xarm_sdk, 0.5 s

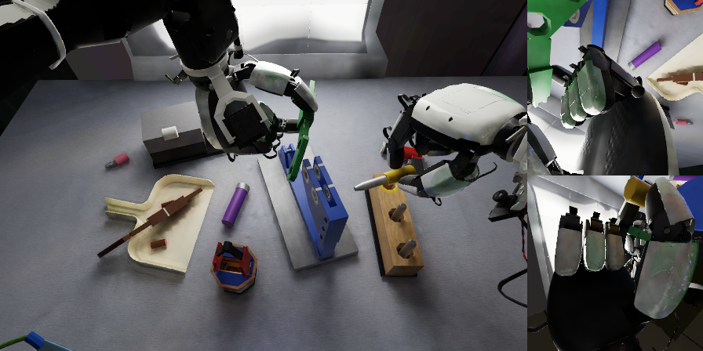R 414 -147 135, -9 79 -60, -97 -21 -13, 14, tips 47 91 67, 47 52 70, 23 73 8, 36 71 -7, 49 71 -22. L 494 -21 171, 34 -88 -34, -9 32 -94, 20, tips 28 -96 75, 28 -48 77, 18 -73 13, 35 -70 1, 50 -70 -13. Camera 166 30 500, 57 2 -82, -2 -100 -4
right.set_servo_cartesian([413.6, -147.2, 135.2, -167.4, 52.0, -68.0])
right.set_gripper_position(120)
right.move_thumb(47.4, 90.8, 67.1)
right.move_index(47.2, 51.6, 70.2)
right.move_middle(23.2, 72.7, 8.4)
right.move_ring(36.3, 71.4, -7.3)
right.move_little(49.0, 71.2, -21.7)
left.set_servo_cartesian([494.2, -21.3, 171.3, -109.6, 1.7, -159.4])
left.set_gripper_position(178)
left.move_thumb(28.2, -96.0, 74.7)
left.move_index(27.7, -48.1, 77.2)
left.move_middle(17.8, -73.2, 12.6)
left.move_ring(34.7, -70.1, 1.2)
left.move_little(50.4, -70.4, -13.2)

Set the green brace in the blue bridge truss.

right.set_servo_cartesian([413.7, -147.4, 135.0, -167.4, 52.0, -68.0])
right.set_gripper_position(0)
right.move_thumb(47.5, 91.7, 67.3)
right.move_index(47.2, 51.3, 70.4)
left.set_servo_cartesian([491.2, -17.1, 173.4, -109.9, -15.3, -145.9])
left.set_gripper_position(0)
left.move_index(27.7, -48.2, 77.2)
